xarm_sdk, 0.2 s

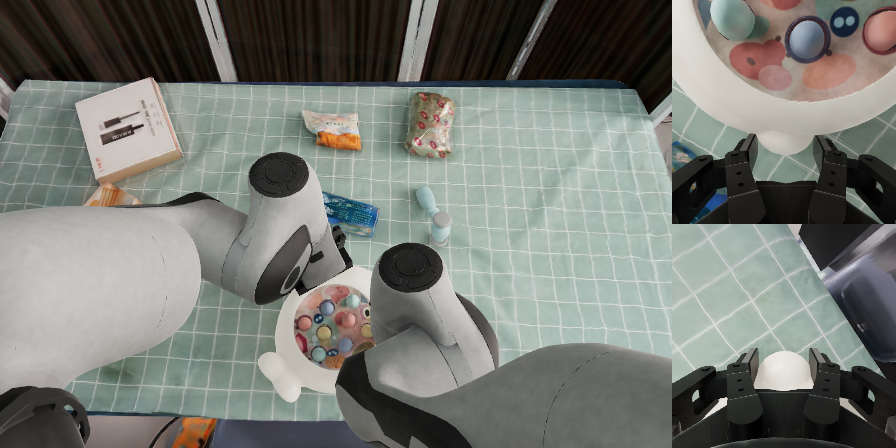R 323 -103 53, -17 -8 -98, -83 55 10, 45. L 477 50 57, -1 -8 -100, -54 84 -6, 49. Camera 209 -5 865, 40 2 -91, 6 -100 0
right.set_servo_cartesian([322.9, -103.0, 53.3, 174.1, -9.3, -122.6])
right.set_gripper_position(451)
left.set_servo_cartesian([477.0, 50.2, 57.2, -176.6, -2.8, -147.7])
left.set_gripper_position(487)

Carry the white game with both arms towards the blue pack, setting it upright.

right.set_servo_cartesian([333.3, -93.2, 43.1, 174.2, -7.8, -122.1])
right.set_gripper_position(76)
left.set_servo_cartesian([471.5, 47.3, 43.2, -176.9, -3.3, -147.3])
left.set_gripper_position(91)
